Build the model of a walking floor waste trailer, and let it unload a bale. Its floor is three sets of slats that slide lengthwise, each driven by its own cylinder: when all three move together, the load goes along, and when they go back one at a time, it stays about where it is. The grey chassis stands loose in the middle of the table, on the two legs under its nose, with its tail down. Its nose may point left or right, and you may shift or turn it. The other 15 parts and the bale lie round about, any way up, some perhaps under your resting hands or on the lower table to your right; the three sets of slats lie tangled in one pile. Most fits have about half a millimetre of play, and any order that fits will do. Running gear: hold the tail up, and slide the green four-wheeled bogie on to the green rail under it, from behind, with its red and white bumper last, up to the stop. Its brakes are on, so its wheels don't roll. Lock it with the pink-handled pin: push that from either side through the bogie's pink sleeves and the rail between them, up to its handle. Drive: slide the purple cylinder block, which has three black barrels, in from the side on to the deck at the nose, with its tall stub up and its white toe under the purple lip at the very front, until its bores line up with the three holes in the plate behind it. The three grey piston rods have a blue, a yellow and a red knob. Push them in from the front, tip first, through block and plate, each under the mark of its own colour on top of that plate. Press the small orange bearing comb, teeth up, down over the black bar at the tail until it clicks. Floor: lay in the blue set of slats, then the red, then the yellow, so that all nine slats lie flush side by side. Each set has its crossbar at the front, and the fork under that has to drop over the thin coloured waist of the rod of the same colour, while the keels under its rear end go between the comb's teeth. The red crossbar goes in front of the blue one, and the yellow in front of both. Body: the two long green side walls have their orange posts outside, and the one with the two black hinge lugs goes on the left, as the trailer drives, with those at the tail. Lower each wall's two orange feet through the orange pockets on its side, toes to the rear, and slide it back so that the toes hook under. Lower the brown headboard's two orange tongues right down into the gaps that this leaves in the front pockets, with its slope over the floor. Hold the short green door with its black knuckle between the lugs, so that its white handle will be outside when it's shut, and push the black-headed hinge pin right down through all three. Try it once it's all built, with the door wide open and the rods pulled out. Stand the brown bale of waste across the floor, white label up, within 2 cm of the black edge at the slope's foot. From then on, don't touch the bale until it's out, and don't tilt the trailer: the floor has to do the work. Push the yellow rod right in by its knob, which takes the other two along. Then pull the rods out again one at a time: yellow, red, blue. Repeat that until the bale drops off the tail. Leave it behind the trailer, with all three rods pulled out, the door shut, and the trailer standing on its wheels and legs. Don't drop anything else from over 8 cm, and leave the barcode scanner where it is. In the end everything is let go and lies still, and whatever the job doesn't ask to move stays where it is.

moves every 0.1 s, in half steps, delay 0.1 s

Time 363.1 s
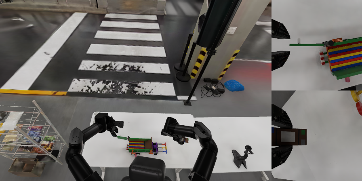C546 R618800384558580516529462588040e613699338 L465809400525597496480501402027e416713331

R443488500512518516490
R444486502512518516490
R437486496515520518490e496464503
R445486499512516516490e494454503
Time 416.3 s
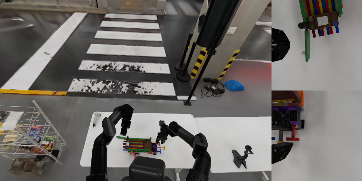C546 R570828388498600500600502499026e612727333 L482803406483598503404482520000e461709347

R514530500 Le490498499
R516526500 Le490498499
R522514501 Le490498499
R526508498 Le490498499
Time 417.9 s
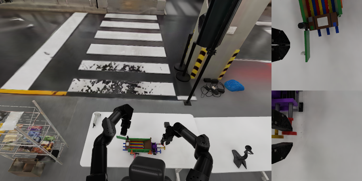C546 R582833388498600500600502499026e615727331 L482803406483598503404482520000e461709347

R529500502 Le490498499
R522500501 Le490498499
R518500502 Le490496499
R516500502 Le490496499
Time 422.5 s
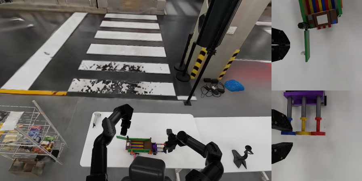C546 R585833370500600500600500499026e629727318 L482803406483598503404482520000e461709347

Le490498499
Le490498499
Le490498499
Le490498499
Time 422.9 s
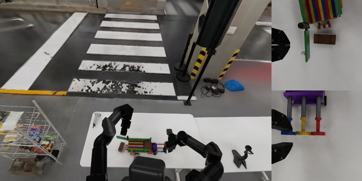C546 R585833370499600500600501499026e629727318 L482803406483598503404482520000e461709347

Le490496499
Le490496499
Le490498499
Le490498499
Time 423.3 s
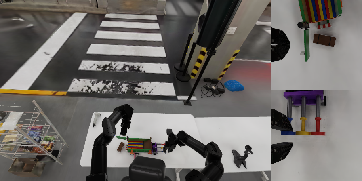C546 R585833370499600500600501499026e629727318 L482803406482598503404482520000e461709347

Le490498499
Le490498499
Le490498499
Le490498499
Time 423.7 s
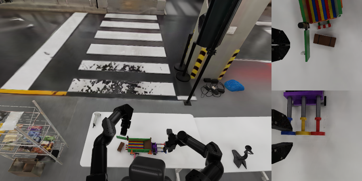C546 R585833370499600500600501499026e629727318 L482803406482598503404482520000e461709347

Le490498499
R496486499 L494528497500502500500e492510499
R492474499 L487556494500504498500e494522497
R494458501 L485568490
R496450503 L487564492500502500500
R502440502 L492554489500500502500
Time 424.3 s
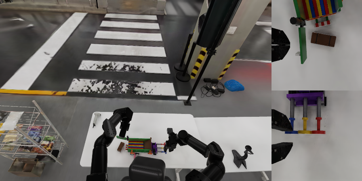C546 R587828370501600500600499498026e631725317 L480813405484599504404483521000e462713346

R514434500 L494548483500496502500
R510454501 L496528488
R508454501 L493512479500484500500
R512444496 L494500469500470500500
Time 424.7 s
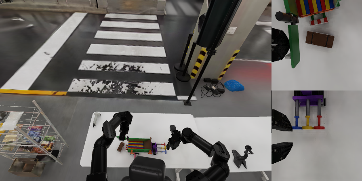C546 R591817370501600500600499498026e635720315 L478821402483598504403482518000e459717345

R511454505 L492502471498478498500
R496480503 L505502477499480496500
R487496496 L504500483500470498500
R488498498 L495502478500464500500
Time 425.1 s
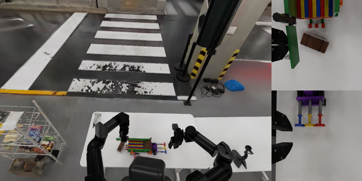C546 R594811370501600500600499498026e637717313 L477821398483599500402483499000e448718344

R488500498 L503502479500464500500
R490500497 L503502477500466500500
R488500498 L505500477500466498500
R490500497 L505500477498464498500
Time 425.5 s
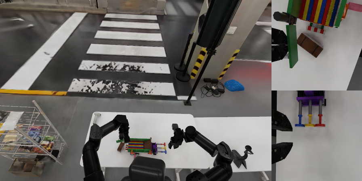C546 R593811370501600500600500498026e637717313 L477821394483598496405483473000e440720341

R492500499 L505500479498464500500
L509502479500464500500
L507502479500464500500
L509500479500466498500
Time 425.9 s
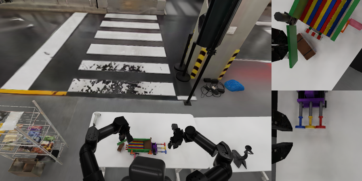C546 R592811370500600500600500498026e637717313 L477821390485598491416482448000e435722339

L511500480500464498500
L511500480500464500500
L513500480500464500500
L514500482500464500500
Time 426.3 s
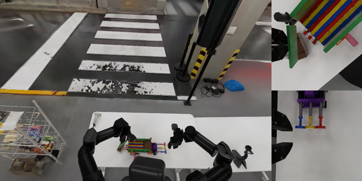C546 R592811370500600500600500498026e637717313 L479821387488599488433483428000e432724337

L514500482498464500500
L516500484498464498500
L518500485500466498500
L520500487500466500500
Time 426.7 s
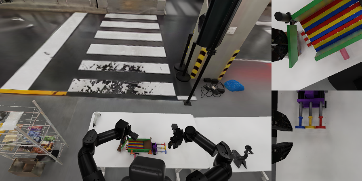C546 R592811370500600500600500498026e637717313 L481821384492598485454482413000e432726336

L522500487500464500500
L521498491500472498500
L515500494500480498500
L512500496500484500500
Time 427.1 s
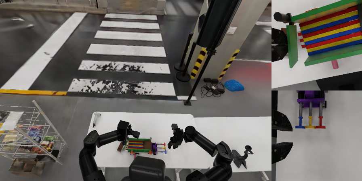C546 R592811370500600500600500498026e637717313 L484821382495598483475482405000e434729336

L511500494500486500500
L510500497500488500500
L510500497500488498500
L510500497500488498500
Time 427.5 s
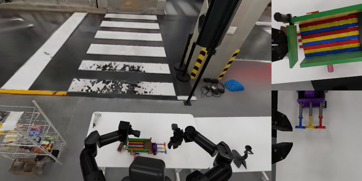C546 R592811370500600500600500498026e637717313 L486821381497598483485483403000e435730336

L510500497500486500500
L512500496500486500500
L512500496500488500500
L508500499500488500500
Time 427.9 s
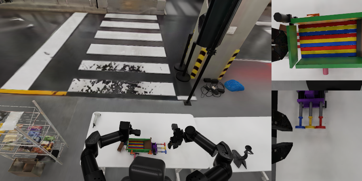C546 R592811370500600500600500498026e637717313 L487821381499598483494483402000e436731336

L510498499500488498500
L506500499500492498500
L504500499
hold
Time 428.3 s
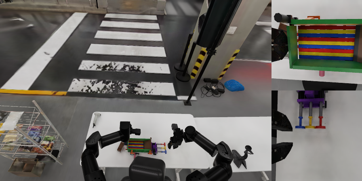C546 R592811370500600500600500498026e637717313 L488821381500598483500483402000e437732336

hold
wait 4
L492500499500502502500
L482498500500504502500
L472474502
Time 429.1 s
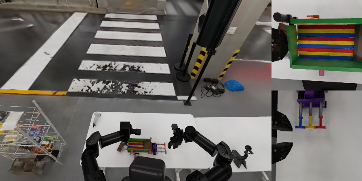C546 R592811370500600500600500498026e637717313 L488821380500598482500482402000e436731336

L466450505
L469434506502502500540
L468430502502502500540
L468430502502500500540
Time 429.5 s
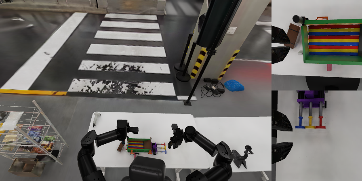C546 R592811370500600500600500498026e637717313 L482811380500598482499482402017e430726335

L470430502500500500524
L482458502500500500512
L492484503502502500506
Le498490502
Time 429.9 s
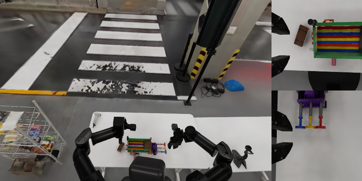C546 R592811370500600500600500498026e637717313 L477801381500598483498483402049e425720335

Le498490502
L496498503
hold
hold
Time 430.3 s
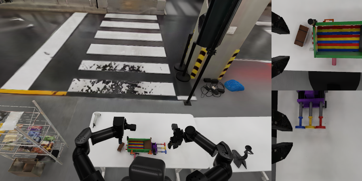C546 R592811370500600500600500498026e637717313 L477801381500599483498483401051e425719335

hold
hold
hold
hold
hold
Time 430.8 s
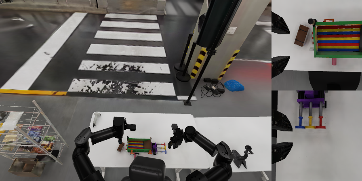C546 R592811370500600500600500498026e637717313 L477801381500599483498483402051e425719335

hold
hold
hold
hold
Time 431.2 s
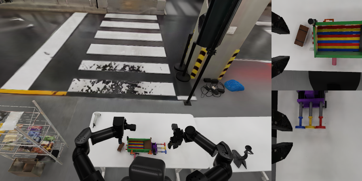C546 R592811370500600500600500498026e637717313 L477801381500599483498483401051e425719335

hold
hold
hold
hold
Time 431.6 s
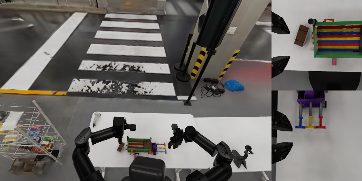C546 R592811370500600500600500498026e637717313 L477801381500599483498483401051e425719335

hold
hold
hold
hold
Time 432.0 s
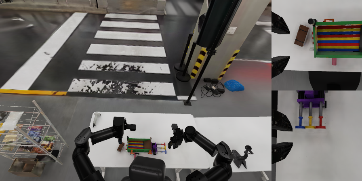C546 R592811370500600500600500498026e637717313 L477801381500599483498483401051e425719335

done
